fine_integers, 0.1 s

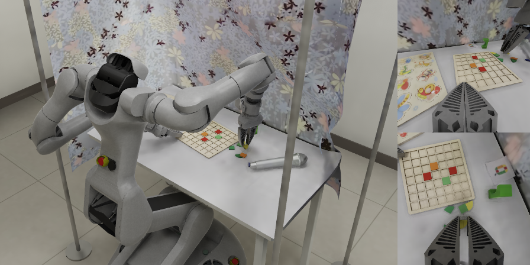R 570 -80 33, 6 14 -99, 93 -36 0, 22. L 451 194 19, 75 -25 -61, -32 -95 0, 0. Camera -855 -990 1234, 64 52 -56, 63 -77 0
56990,-7989,3316,-25230,-17219,-1892,2182,45087,19399,1935,26592,-4365,13128,0

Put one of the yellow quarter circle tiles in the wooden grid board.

57389,-4521,3924,-24753,-17842,-1840,1900,45087,19400,1942,26592,-4361,13127,0
